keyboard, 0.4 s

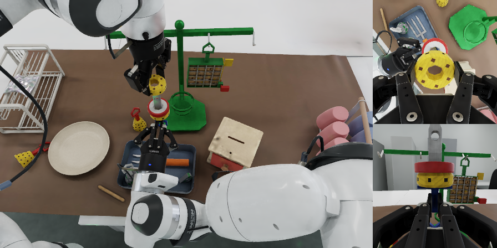R -82 624 397, 12 -17 98, 99 -1 -12, 12. L -84 471 407, 0 100 1, 54 0 84, 59. Camera 856, 0 85 52, 100 0 0

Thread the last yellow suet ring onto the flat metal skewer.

R> x12 L> d1 f8
